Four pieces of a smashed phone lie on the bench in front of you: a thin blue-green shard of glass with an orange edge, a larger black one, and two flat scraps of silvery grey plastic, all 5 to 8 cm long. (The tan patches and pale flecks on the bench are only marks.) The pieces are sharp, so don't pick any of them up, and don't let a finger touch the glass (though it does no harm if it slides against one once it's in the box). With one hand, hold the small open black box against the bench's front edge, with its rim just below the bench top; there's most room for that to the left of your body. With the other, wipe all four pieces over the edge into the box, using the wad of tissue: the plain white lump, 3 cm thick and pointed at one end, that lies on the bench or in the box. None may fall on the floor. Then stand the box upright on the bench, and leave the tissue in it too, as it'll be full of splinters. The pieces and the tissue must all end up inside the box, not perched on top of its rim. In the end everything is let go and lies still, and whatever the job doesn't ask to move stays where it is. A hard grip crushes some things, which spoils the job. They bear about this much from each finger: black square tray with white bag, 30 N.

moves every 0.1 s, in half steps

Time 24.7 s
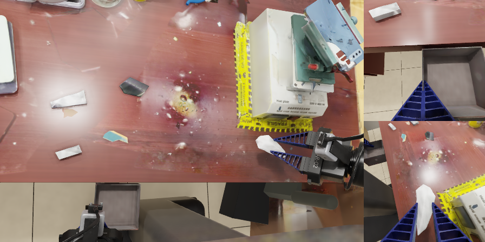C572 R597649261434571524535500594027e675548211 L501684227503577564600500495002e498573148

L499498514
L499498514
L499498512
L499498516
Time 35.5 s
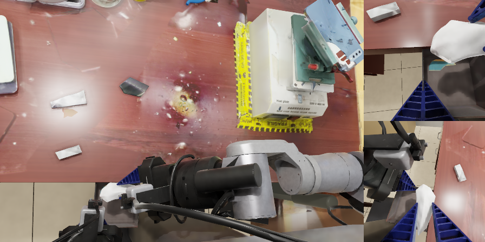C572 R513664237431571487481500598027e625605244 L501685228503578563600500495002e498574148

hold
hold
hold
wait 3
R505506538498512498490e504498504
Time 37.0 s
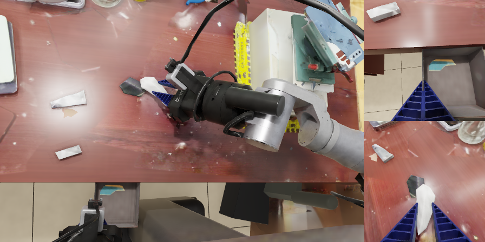C572 R533669297438571533547500588027e633600246 L501685228503578563600500495002e498574148

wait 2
R498502502
R496504502
R494504502
R492502505
R492502505
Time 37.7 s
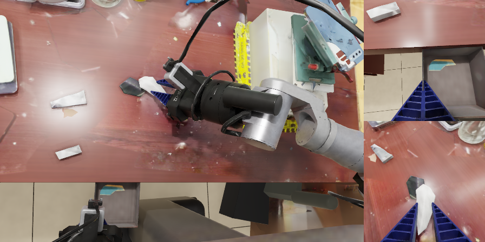C572 R532670297438571533547500588027e631601246 L501685228503578563600500495002e498574148

R492504505
R492504505
R492504505
R492504503
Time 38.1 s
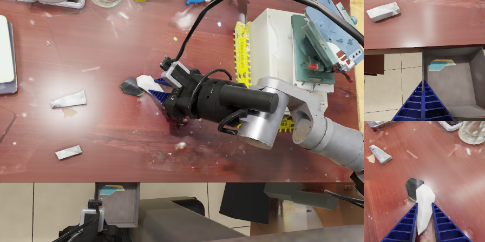C572 R531670298438571533547500588027e630601247 L501685228503578563600500495002e498574148

R494504502
R492504503
R492504505
R492504505
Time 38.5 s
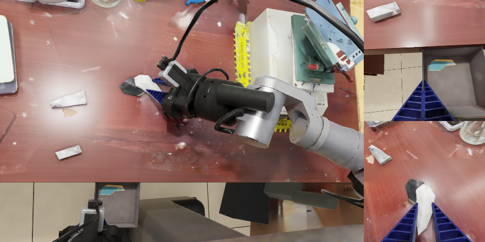C572 R530671299438571533547500588027e629602247 L501685228503578563600500495002e498574148

R494504504
R492504503
R492504503
R492502503
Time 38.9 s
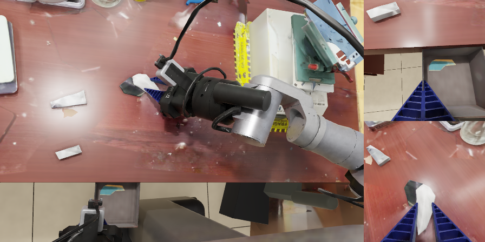C572 R529672299438571533547500588027e627602248 L501685228503578563600500495002e498574148

R494502502
R496504500
R496506500
R498508498
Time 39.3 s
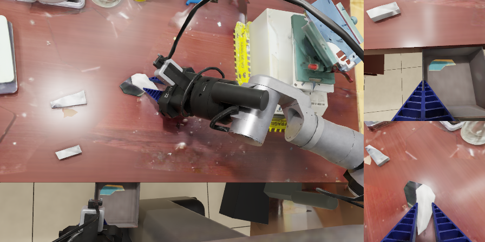C572 R528673300438571533547500588027e627602248 L501685228503578563600500495002e498574148

R498508498
R498508500
R500508500
R500508498
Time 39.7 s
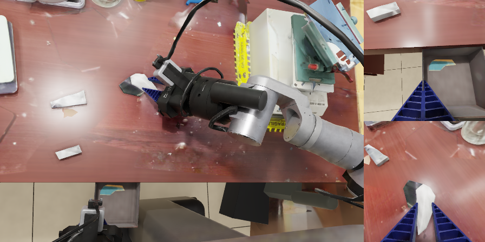C572 R528674300437570534547500588027e626602248 L501685228503578563600500495002e498574148

R502510498
R500500500
R500500500500500500490
hold
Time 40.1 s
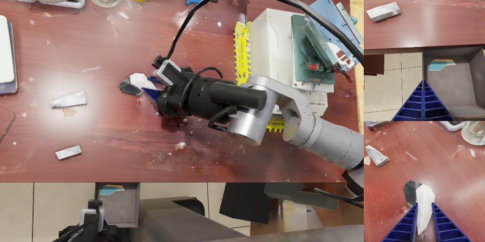C572 R527674300437570534547500588027e626602248 L501685228503578563600500495002e498574148

hold
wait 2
R500502496500498498490
R499504492498496498490
R496504480498494498490
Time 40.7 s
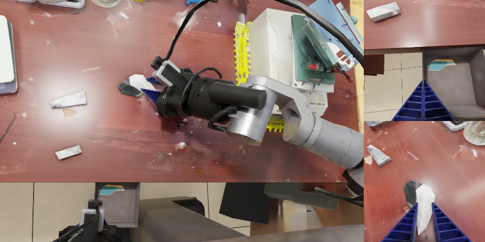C572 R527674299437570532546500589027e626602248 L501685228503578563600500495002e498574148

R496504474500492498490
R493504466500490498490
R495504466498490498490
R495504464498490498490
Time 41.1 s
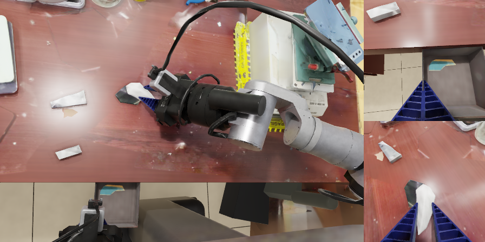C572 R525674294435571528540500592027e627602248 L501685228503578563600500495002e498574148

R498504476500492500490
R498504476500492500490
R498504470498492498490
R493504464498490498490
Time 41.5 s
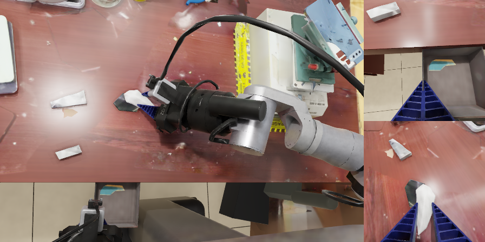C572 R524674289434571525535500594027e628602248 L501685228503578563600500495002e498574148

R495504464498490498490
R497504466498490500490
R498504476500494500490
R498504476500494498490
